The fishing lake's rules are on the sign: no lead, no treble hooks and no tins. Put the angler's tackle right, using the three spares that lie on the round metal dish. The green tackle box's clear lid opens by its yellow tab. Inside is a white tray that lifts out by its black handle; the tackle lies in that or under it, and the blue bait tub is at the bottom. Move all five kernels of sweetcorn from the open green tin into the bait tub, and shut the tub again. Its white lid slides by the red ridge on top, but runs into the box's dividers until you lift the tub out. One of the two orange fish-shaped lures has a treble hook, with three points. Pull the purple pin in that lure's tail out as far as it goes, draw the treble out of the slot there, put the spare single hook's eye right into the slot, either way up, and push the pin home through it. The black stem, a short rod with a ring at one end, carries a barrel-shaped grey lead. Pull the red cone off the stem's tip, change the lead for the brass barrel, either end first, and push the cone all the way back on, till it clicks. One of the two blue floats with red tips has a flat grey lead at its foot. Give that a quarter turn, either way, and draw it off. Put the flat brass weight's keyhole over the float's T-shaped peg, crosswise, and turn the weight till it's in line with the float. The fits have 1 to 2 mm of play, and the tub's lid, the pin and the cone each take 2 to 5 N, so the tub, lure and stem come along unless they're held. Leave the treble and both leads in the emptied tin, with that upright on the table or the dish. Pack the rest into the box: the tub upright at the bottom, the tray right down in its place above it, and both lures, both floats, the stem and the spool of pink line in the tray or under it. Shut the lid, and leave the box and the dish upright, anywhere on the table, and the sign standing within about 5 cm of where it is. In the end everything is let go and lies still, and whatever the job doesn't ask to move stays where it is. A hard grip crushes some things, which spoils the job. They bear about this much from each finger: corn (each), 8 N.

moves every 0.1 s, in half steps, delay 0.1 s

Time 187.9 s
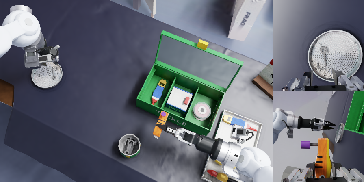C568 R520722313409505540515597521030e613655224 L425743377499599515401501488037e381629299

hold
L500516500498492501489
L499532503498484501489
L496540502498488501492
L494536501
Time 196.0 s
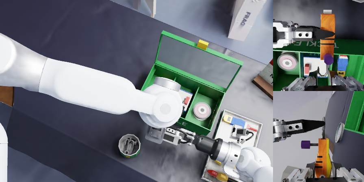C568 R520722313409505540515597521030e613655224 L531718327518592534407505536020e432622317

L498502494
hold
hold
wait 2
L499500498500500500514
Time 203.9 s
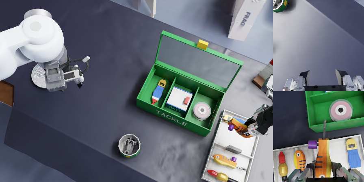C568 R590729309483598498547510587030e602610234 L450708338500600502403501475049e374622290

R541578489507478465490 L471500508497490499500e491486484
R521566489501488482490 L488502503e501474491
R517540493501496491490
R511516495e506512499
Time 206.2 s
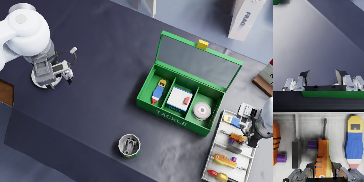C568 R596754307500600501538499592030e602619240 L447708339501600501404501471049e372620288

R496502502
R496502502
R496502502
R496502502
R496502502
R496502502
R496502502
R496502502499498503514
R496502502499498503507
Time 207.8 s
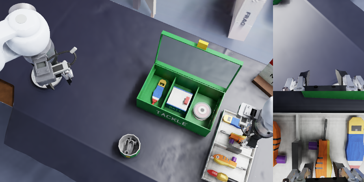C568 R596754307499600500537500593036e602619240 L447708339501600501404501471049e372620288

R501464502
R502442499
R499434494502500504500
R496452484507502517500
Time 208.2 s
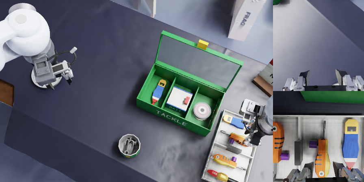C568 R596744308498600501537500593036e603615235 L447708339501600501404501471049e372620288

R489476474512502528500
R482490458516504543500
R474490455520504552500e563552384
R485496459516504543500e550554403
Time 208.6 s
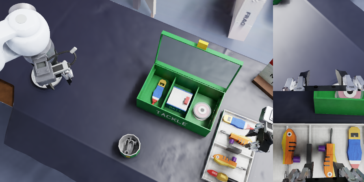C568 R592740300467593514539500592036e612618219 L447708339501600501404501471049e372620288

R485500470514502533500
R491498489507502517500
R501502493
hold
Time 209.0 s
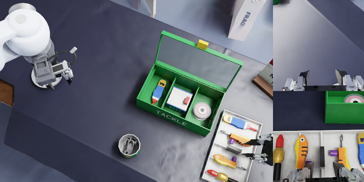C568 R591740298457589518540500592036e616623210 L447708339501600501404501471049e372620288

hold
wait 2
R488514503
R479530507501498502500
R474540505
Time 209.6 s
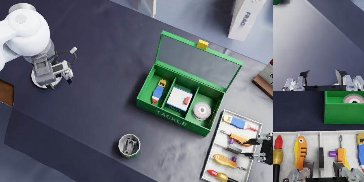C568 R588742298457588518539500592036e616624212 L447708339501600501404501471049e372620288

R481540506
R487528505
R491520504
R495512504
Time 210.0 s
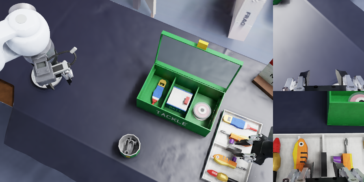C568 R585748299456588518539500592036e615626215 L447708339501600501404501471049e372620288

R499510503
R502504504500502500463
R501502502500502500463
R501500502502500499474
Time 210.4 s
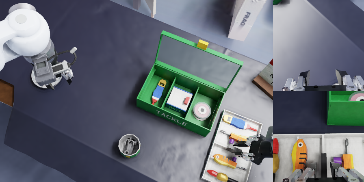C568 R585749300456588518539500592010e615627216 L447708339501600501404501471049e372620288

R500500500500500500491
R500502500500500500491
R500502500500500500491
R500500500
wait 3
R502482499
R502464499
R501432502
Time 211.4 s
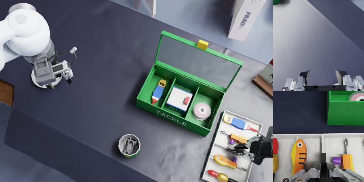C568 R585745299457588518539501592010e615624214 L447708339501600501404501471049e372620288

R500412504
R499400507
R496396506e504478453
R486422513503510501491e505492456
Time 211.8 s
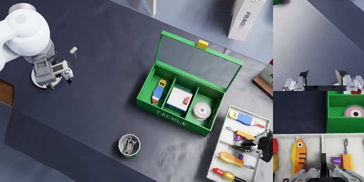C568 R586729299457589517539502592010e616620208 L447708339501600501404501471049e372620288

R476450521505520502491
R461476521503534501491
R454484524501544502491
R443486524501546502491
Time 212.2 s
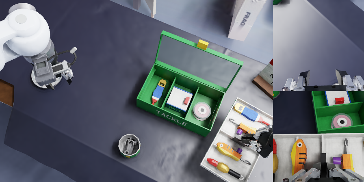C568 R581724303463588528561501579010e617620202 L447708339501600501404501471049e372620288

R442488527503546501491
R441490525503546501491
R440490523501546502491
R441490525501546502491e497494528
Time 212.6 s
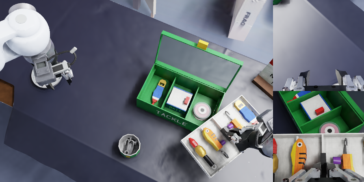C568 R570723310478588541588500547010e617622203 L447708339501600501404501471049e372620288

R440490528501544502491e490482543
R445490524502544499491
R446490525502546499491
R442490527503546501491
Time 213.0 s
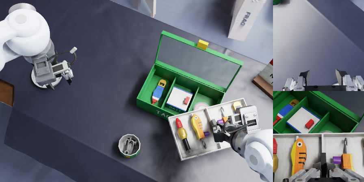C568 R562723314492588546599500516010e615620212 L447708339501600501404501471049e372620288

R443490529502546499491e467478590
R447490529500546500491e460482595
R445488530502546499491
R453488533503544501491
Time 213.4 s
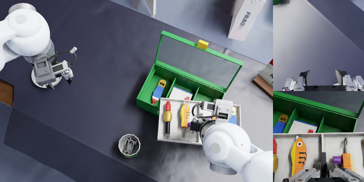C568 R551722319511589545597500476010e607619231 L447708339501600501404501471049e372620288

R455490532503538501491
R462492542504526498491e469546565
R458496550502514499491e476560556
R460500554503506503491
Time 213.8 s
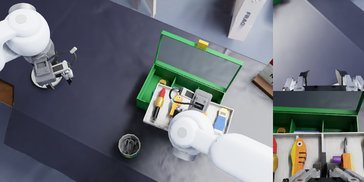C568 R543723326519589542592499461010e600624245 L447708339501600501404501471049e372620288

R466498554
R484496535e490526517
R494492518e502522504
R501492506
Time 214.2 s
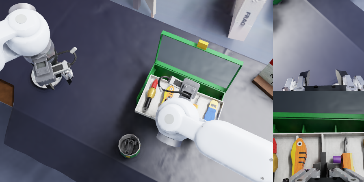C568 R539724331518588543592500461010e597629249 L447708339501600501404501471049e372620288

R501490506
R502492506
R501492506
R501494506
R500494504
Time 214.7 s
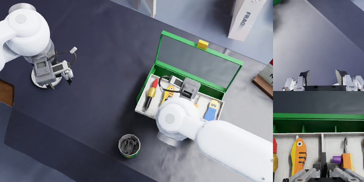C568 R540723331518588543592500461010e597630249 L447708339501600501404501471049e372620288

R499496503
hold
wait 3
R504502516498502501491
R509504531
